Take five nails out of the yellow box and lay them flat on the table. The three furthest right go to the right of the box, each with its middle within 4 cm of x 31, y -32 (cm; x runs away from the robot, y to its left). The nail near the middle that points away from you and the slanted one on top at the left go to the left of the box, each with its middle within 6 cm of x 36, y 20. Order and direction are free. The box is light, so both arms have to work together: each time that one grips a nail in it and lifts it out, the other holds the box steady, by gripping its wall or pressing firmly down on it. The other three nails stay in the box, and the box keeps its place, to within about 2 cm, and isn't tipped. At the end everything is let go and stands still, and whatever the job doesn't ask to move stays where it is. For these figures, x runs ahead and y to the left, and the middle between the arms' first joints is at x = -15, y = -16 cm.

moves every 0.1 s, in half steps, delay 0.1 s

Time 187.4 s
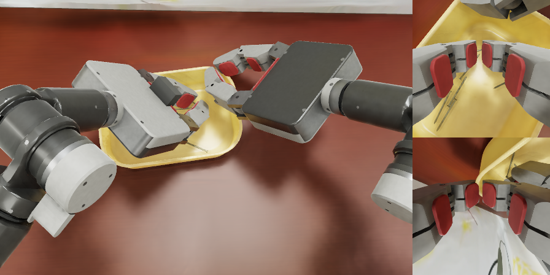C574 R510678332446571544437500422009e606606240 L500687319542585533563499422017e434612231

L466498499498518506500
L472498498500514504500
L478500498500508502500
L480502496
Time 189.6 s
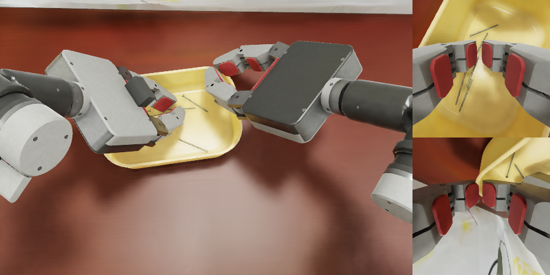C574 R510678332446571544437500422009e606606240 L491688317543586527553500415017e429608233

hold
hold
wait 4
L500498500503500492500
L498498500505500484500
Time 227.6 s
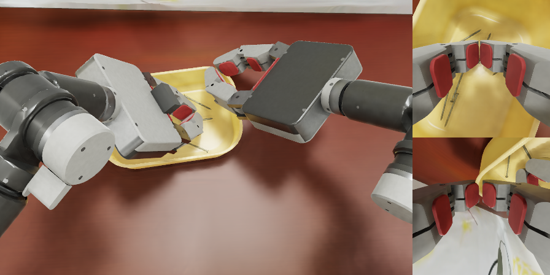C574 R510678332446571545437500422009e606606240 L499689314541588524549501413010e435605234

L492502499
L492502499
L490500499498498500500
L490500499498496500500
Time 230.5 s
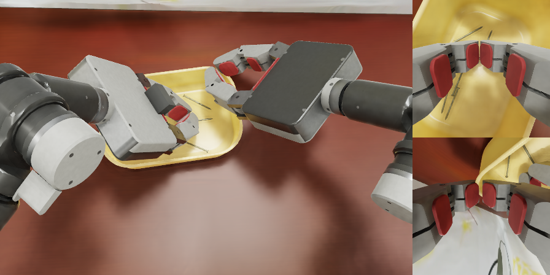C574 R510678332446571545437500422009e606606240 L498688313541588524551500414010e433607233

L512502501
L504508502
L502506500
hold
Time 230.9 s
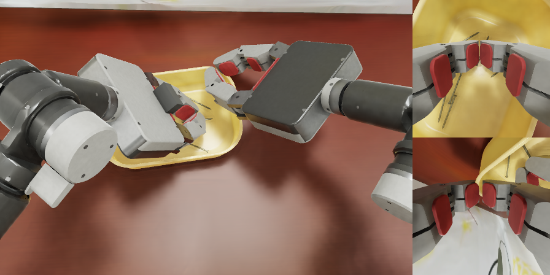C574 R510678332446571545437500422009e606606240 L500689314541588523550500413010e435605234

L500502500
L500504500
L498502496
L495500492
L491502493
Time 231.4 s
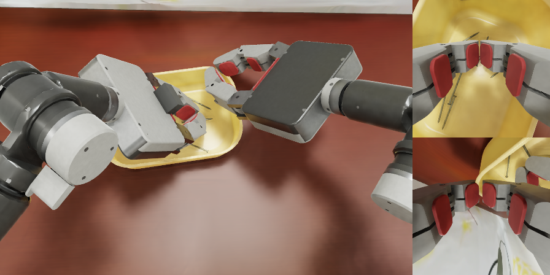C574 R510678332446571545437500422009e606606240 L501689314541588524549500413010e435605234

L488502495498496502500
L490502497
L492502497
L490500497500498502500
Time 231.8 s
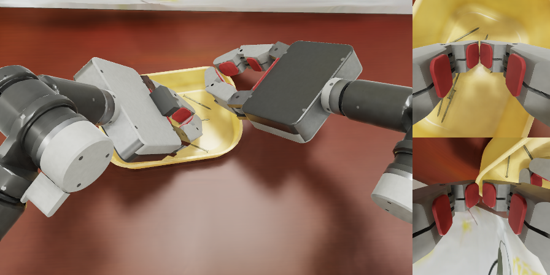C574 R510678332446571545437500422009e606606240 L498689312540588524551500414010e434607233

L490500497
L490502497500496500500
L490502497498494500500
L492502497498496502500
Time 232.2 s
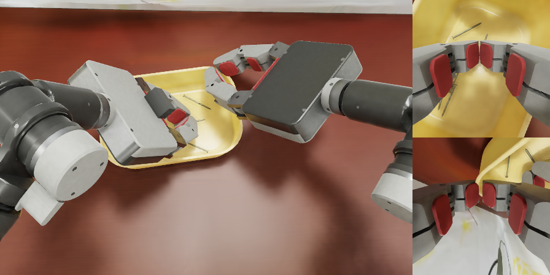C574 R510678332446571545437500422009e606606240 L496689312539589525553500415010e432609232

L494500498500496500500
L494500498500496500500
L494502498
L496500498500498500500
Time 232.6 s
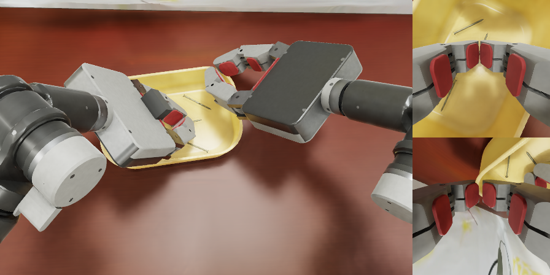C574 R510678332446571545437500422009e606606240 L495689311538589525556500417010e432610232

L496502498500496500500
L496502498
L494500498500498502500
L494500498
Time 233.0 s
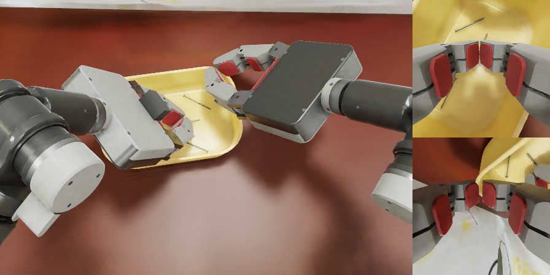C574 R510678332446571545437500422009e606606240 L494689311537589526557500418010e431611231

L496502496500498500500
L496502496500496500500
L496502498
L496502498498498500500
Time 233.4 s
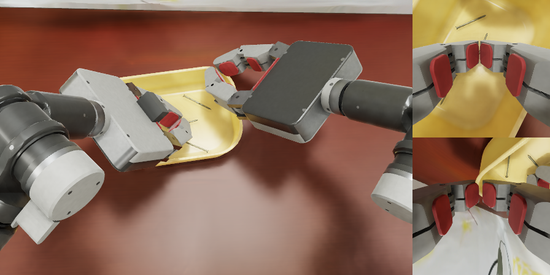C574 R510678332446571545437500422009e606606240 L493689311536589527559501419010e431612231

L494500498
L494500498500496500500
hold
hold
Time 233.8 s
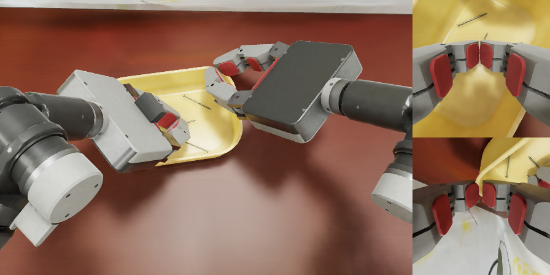C574 R510678332446571545437500422009e606606240 L492689310535590527560500420010e430613230

hold
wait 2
L492500499498500502500
L486500497
L490500499
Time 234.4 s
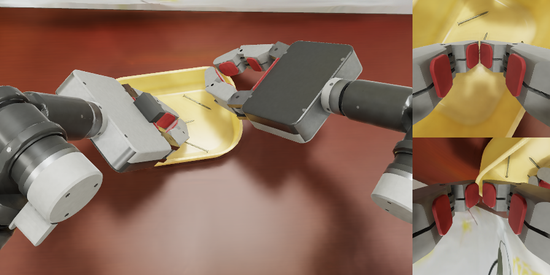C574 R510678332446571545437500422009e606606240 L491689310535590527561500420010e430612231

L492502499498500502500
L490502499
L490500499498500504500
L490500497
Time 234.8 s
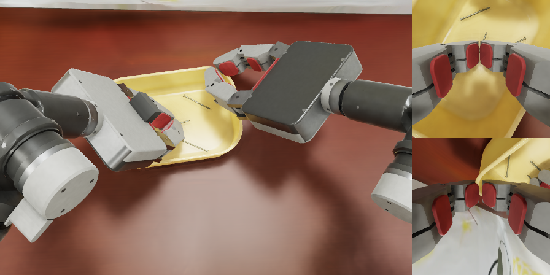C574 R510678332446571545437500422009e606606240 L489689310533591526561500420010e430612231

L490500499
L490500499498500502500
L492500499
L496496500
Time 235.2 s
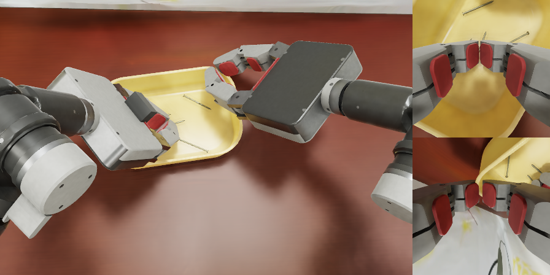C574 R510678332446571545437500422009e606606240 L487689309532592525561501420010e430610232

L500494500
L502490500498508504500
L504486500499516508500
L504490502499520512500
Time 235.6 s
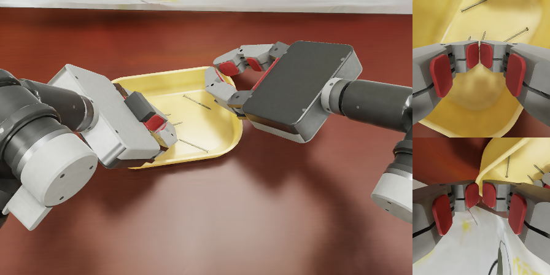C574 R510678332446571545437500422009e606606240 L486689309531592523559500419010e430609233

L504498500499524516500
L504498500501526516500
L504500500501526514500
L504500500501526514500
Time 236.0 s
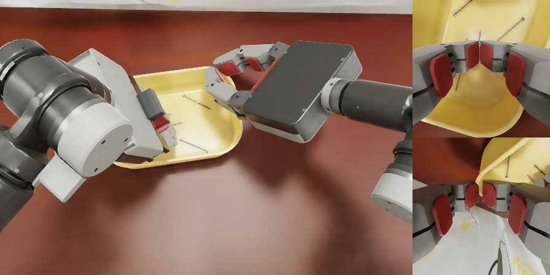C574 R510678332446571545437500422009e606606240 L487689308523596517540506409010e438597237

L504498500503526516500
L502498500503514508500
hold
Le506494500
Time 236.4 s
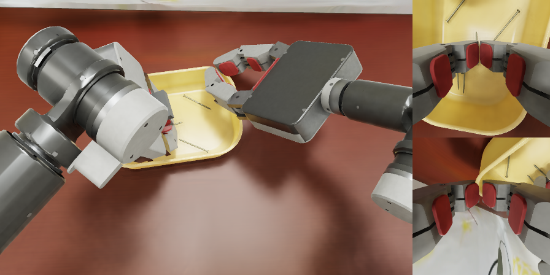C574 R510678332446571545437500422009e606606240 L488688308518597515526510404010e445590238

Le508492499
Le508492499
Le506492500
L498500498e502498500
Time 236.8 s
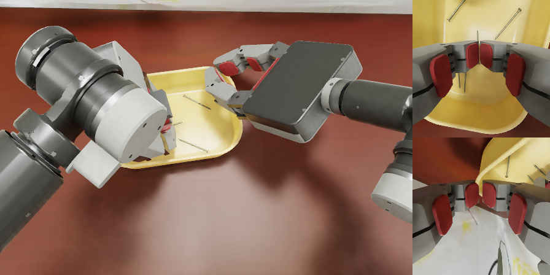C574 R510678332446571545437500422009e606606240 L487688308518597515526510404010e445590238

L496500496500498500500e498504500
L496502496e498504500
L496502498e498502500
L496500498e498500500
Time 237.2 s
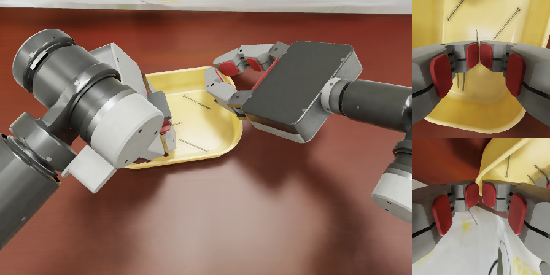C574 R510678332446571545437500422009e606606240 L487688308518597515527510404010e443592238

L496500496
L496500496500498500500
L496500496
L496500498
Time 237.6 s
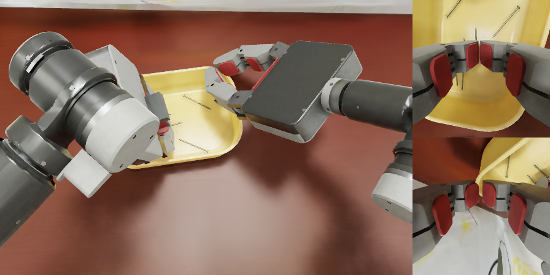C574 R510678332446571545437500422009e606606240 L486688307518597515528510404010e442593238

L496502498
L496500496
L496502496
L498504498
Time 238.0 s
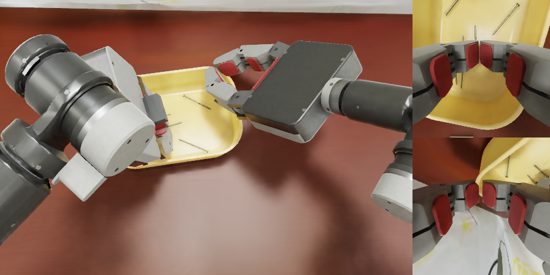C574 R510678332446571545437500422009e606606240 L486688307518597515528510405010e441594237

hold
hold
hold
hold
hold
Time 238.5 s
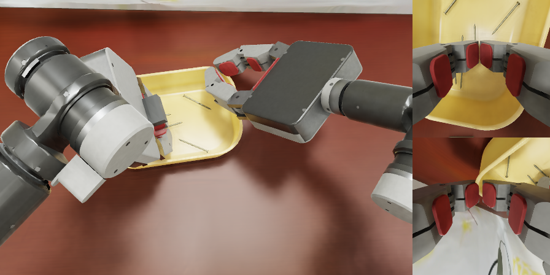C574 R510678332446571545437500422009e606606240 L485689307518597515528510405010e440595237

hold
L498500500
L496500498
L496502498
L498502500
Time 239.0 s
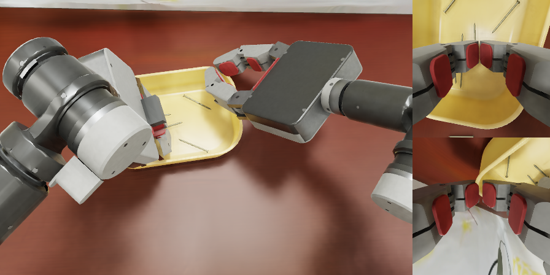C574 R510678332446571545437500422009e606606240 L485689306518597515528510405010e440595237

L500502500
L500504500
hold
L500502500
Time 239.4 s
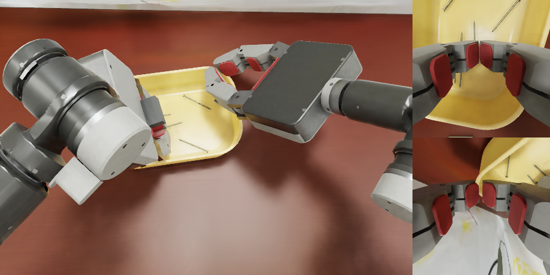C574 R510678332446571545437500422009e606606240 L485690306518597515528510405010e439596237

L500502500
L500504500
hold
hold
hold
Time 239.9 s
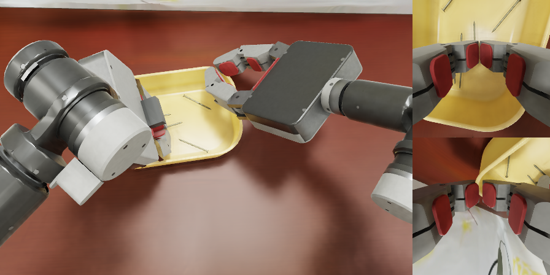C574 R510678332446571545437500422009e606606240 L485690306518597516528510405010e439596237

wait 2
L498500498500500498500
L498500498502500494500
L498500500503500492500
L496500498503500490500
L496500496501500490500
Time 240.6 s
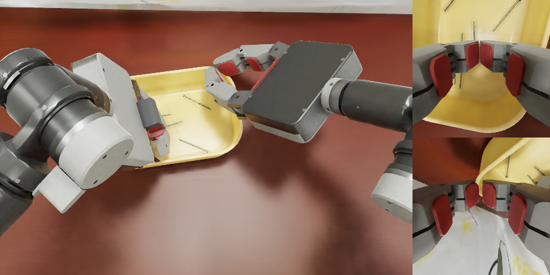C574 R510678332446571545437500422009e606606240 L484690306522596517528511405010e435600236

L494500496501500492500
hold
hold
hold
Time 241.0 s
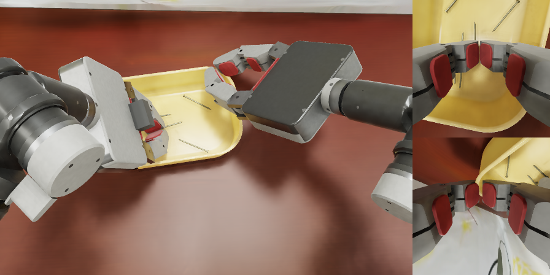C574 R510678332446571544437500422009e606606240 L484690306527595518529511405010e431603235

hold
L502500502498500504500
L502500502497500510500
L504498502497500512500
L504498504497498512500
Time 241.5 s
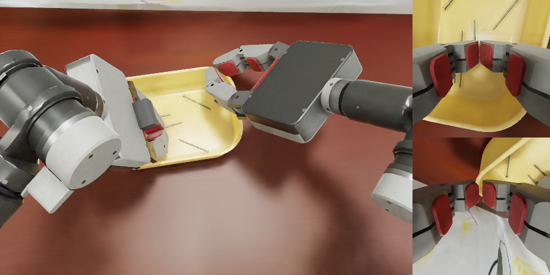C574 R510678332446571544437500422009e606606240 L484690306522596516528510405010e434600236

L504498502499498508500
hold
L500502502
hold
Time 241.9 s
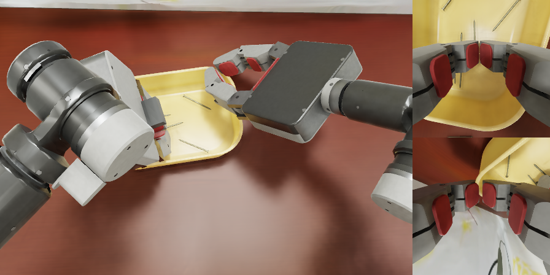C574 R510678332446571544437500422009e606606240 L485690306517597515528510405010e440596237

L500502500
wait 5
L504500500
L506500500
hold
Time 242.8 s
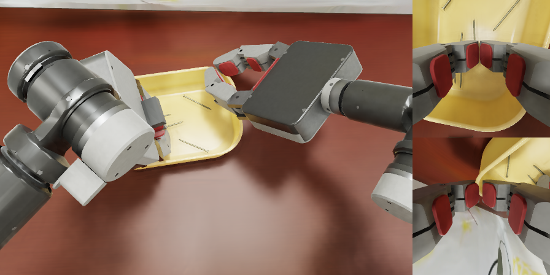C574 R510678332446571544437500422009e606606240 L485690306517597516528510405010e440596237

L500502502
hold
L500502500
L500502500
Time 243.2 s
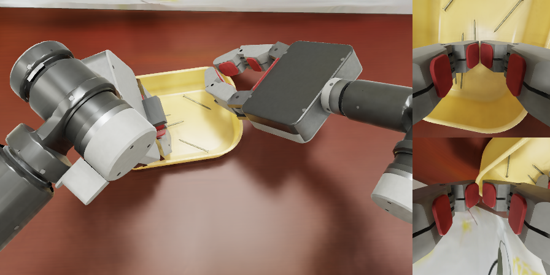C574 R510678332446571544437500422009e606606240 L485690307517597516529511405010e440596237

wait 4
L500502498
L498502498500502498500
L498500498
L496500498
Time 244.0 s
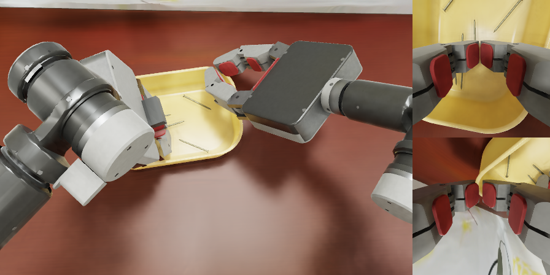C574 R510678332446571545437500422009e606606240 L485691307518597516528511405010e440596237

L496502498500500498500
hold
hold
hold
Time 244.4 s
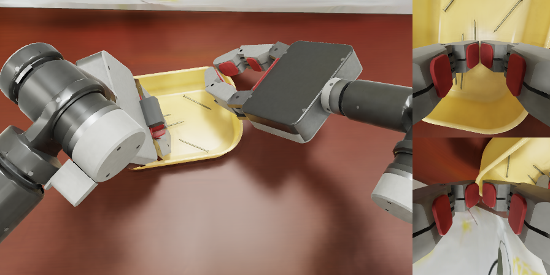C574 R510678332446571545437500422009e606606240 L485690307519597516528510405010e438597237

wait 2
L498500498
L496500498502500498500
L496502498
L496502498
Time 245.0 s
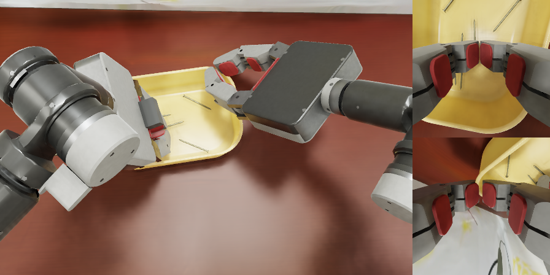C574 R510678332446571545437500422009e606606240 L485690306520596517528511405010e437599236

L494500498
L496502498
L498502498
hold
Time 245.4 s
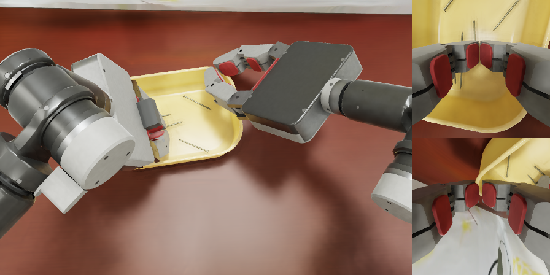C574 R510678332446571544437500422009e606606240 L484690306521596517528511405010e436600236

hold
hold
L496500500500500496500
L496500498499500492500
L494502498500500494500
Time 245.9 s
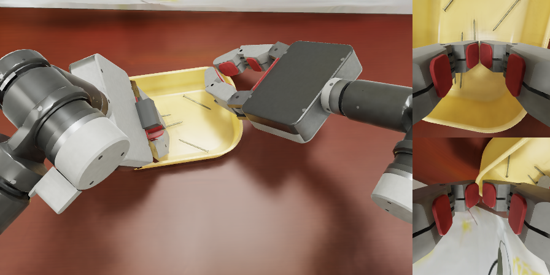C574 R510678332446571544437500422009e606606240 L484690306523596517528510405010e434600236

L496502498500500494500
L496502498500500494500
L494502498498500494500
L496502498
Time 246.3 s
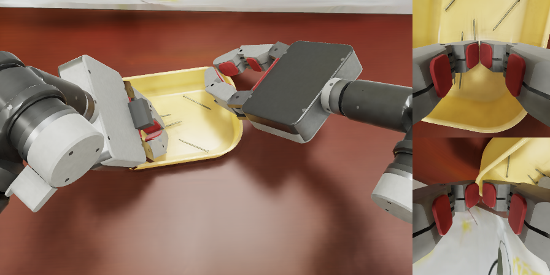C574 R510678332446571544437500422009e606606240 L484690306528595517528508404010e431602235

hold
hold
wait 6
L498500500500490498500
L498500500498480496500
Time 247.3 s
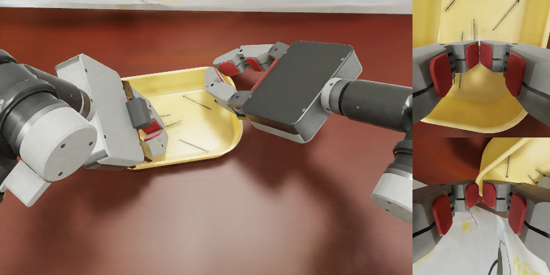C574 R510678332446571544437500422009e606606240 L484690306529594516528508404010e431602235

L498502498498478494500
L498502498498478494500
L498502498498480494500
L500502500498478494500
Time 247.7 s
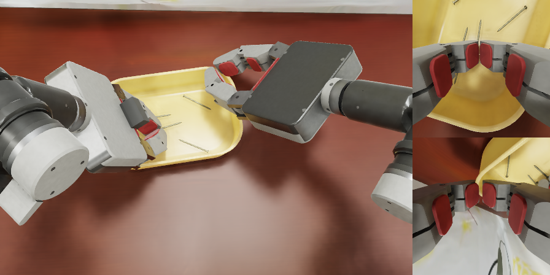C574 R510678332446571544437500422009e606606240 L483690306529593520546505411010e428607233

L500502498498488496500
hold
hold
hold
